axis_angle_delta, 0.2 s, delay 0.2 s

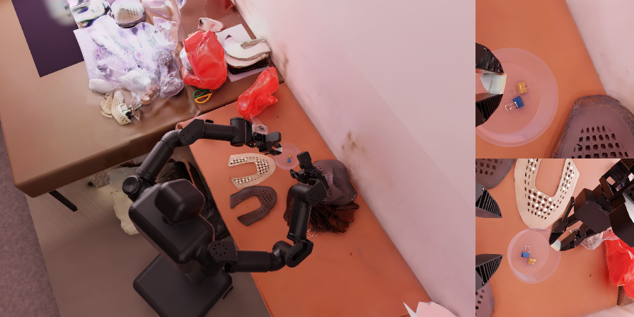R 596 -202 206, 26 59 -77, 94 -33 7, 43. L 679 -39 85, 53 -41 -75, -74 -65 -17, 23. Camera -132 -471 1754, 34 30 -89, 66 -75 0

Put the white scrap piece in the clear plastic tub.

right position: 0.0 0.0 0.0; rotation: -0.67 -0.22 -0.71 0.1; gripper: 4.4
left position: 2.3 -3.9 -5.0; rotation: -0.75 -0.60 0.28 8.8; gripper: 0.0
